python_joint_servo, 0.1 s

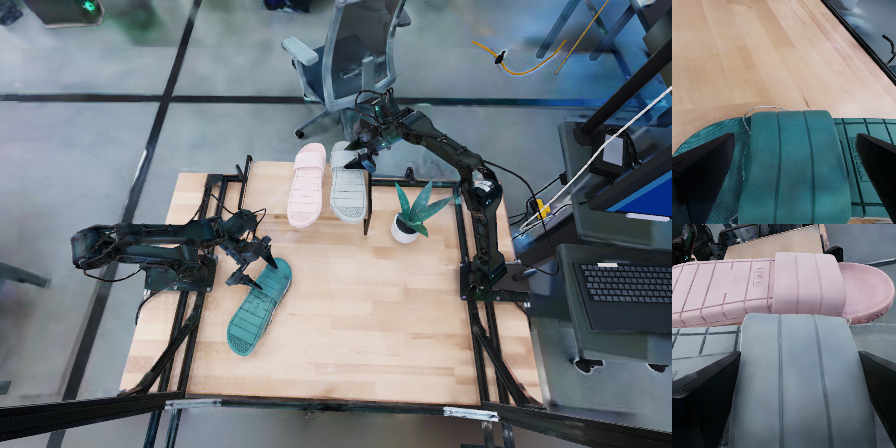R joints -48 123 114 -45 -44 -27, 322 -25 225, -14 80 -58, 97 0 -24, 71. L joints 28 60 16 -12 48 27, -23 214 87, -49 -66 -56, -87 40 29, 79. Camera -283 -8 1054, 42 1 -91, 3 -100 0
right.servo_j([-0.836, 2.148, 1.989, -0.787, -0.764, -0.467])
right.gripper.move(0.071)
left.servo_j([0.491, 1.055, 0.284, -0.202, 0.835, 0.470])
left.gripper.move(0.079)

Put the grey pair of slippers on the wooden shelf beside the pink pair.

right.servo_j([-0.831, 2.143, 1.934, -0.727, -0.757, -0.465])
right.gripper.move(0.031)
left.servo_j([0.432, 1.111, 0.216, -0.025, 0.803, 0.394])
left.gripper.move(0.080)
